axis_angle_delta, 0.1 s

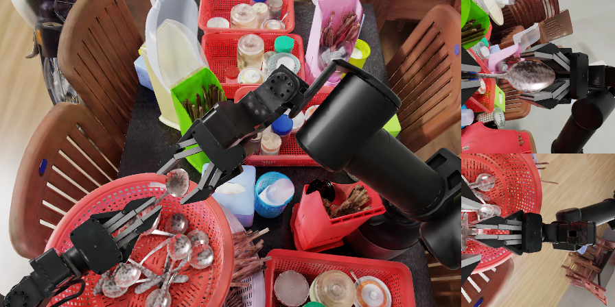R 374 46 390, -16 81 -56, 87 39 30, 49. L 373 100 327, 39 -92 -2, -88 -37 -30, 10. Camera 142 35 880, 46 -14 -88, -30 -95 0

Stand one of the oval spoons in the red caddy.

right position: -0.1 0.2 -0.1; rotation: 0.89 0.14 -0.44 0.2; gripper: 2.7
left position: 0.0 0.0 0.0; rotation: -0.33 0.91 0.26 0.1; gripper: 0.0
